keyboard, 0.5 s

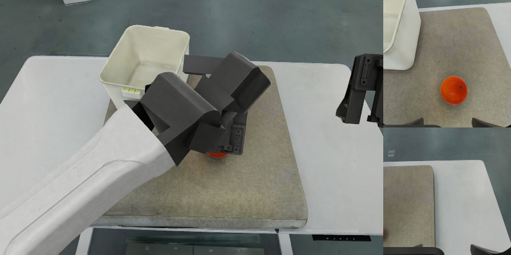R 302 340 260, 9 68 73, 100 -2 -10, 73. L 37 421 254, 13 77 63, 99 -4 -17, 74. Camera 611, 1 83 56, 100 -1 0

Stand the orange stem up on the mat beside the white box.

L> d1 f12 w24 k1 e31 j4
